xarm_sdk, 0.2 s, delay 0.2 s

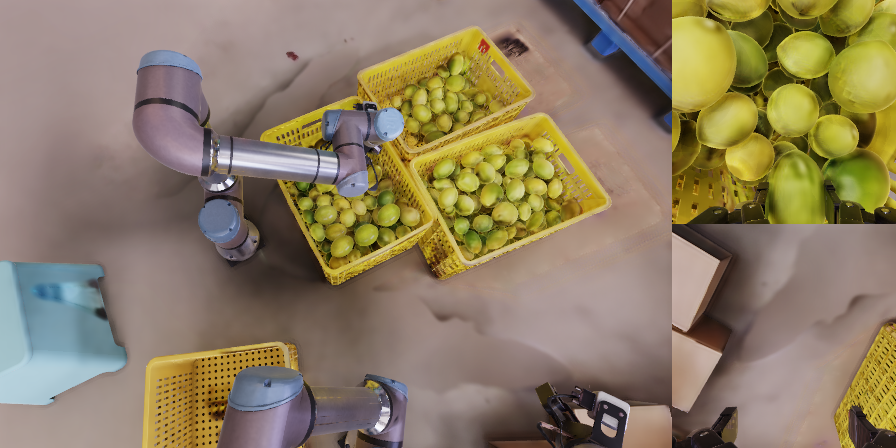R 376 -440 429, 48 2 -87, 0 100 2, 88. L 497 386 182, 6 45 -89, -41 82 39, 46. Camera 89 -85 1158, 19 27 -95, 82 -57 0
right.set_servo_cartesian([376.4, -439.7, 429.1, 178.4, 29.0, 179.1])
right.set_gripper_position(850)
left.set_servo_cartesian([497.4, 385.6, 181.8, 156.5, 13.4, -159.2])
left.set_gripper_position(443)

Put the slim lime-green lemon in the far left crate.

left.set_servo_cartesian([492.8, 376.3, 203.2, 156.3, 12.8, -159.2])
left.set_gripper_position(46)
